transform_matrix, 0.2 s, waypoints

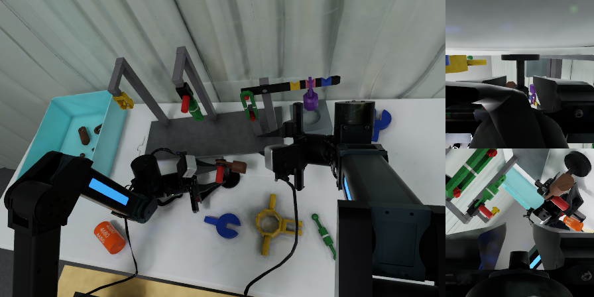R 463 -74 174, 19 94 -27, -73 -4 -68, 33. L 443 60 37, 39 -89 -21, 92 40 1, 41. Camera 165 -189 705, 45 32 -84, 20 -95 -26
right matrix: 0.657 -0.730 0.191 0.463 -0.324 -0.045 0.945 -0.074 -0.681 -0.682 -0.266 0.174; gripper: 0.033
left matrix: -0.080 0.915 0.395 0.443 0.197 0.403 -0.894 0.060 -0.977 0.006 -0.212 0.037; gripper: 0.041

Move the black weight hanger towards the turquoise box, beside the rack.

right matrix: 0.664 -0.724 0.189 0.464 -0.320 -0.046 0.946 -0.074 -0.676 -0.689 -0.261 0.174; gripper: 0.034
left matrix: -0.094 0.908 0.408 0.449 0.191 0.418 -0.888 0.052 -0.977 -0.006 -0.213 0.033; gripper: 0.042
